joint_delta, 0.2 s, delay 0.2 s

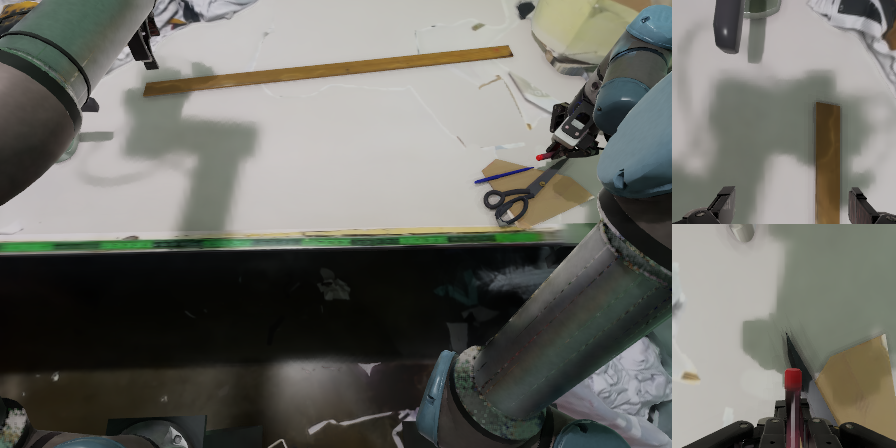R joints 59 -66 104 -127 -91 -134, 566 -484 57, -1 1 -100, -97 -23 1, 13. L joints 83 -53 65 -102 -89 77, 750 346 167, 0 0 -100, 99 11 0, 88. Camera 76 10 778, 42 -3 -91, -3 -100 1

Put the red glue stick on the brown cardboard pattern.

R429441601454503403487
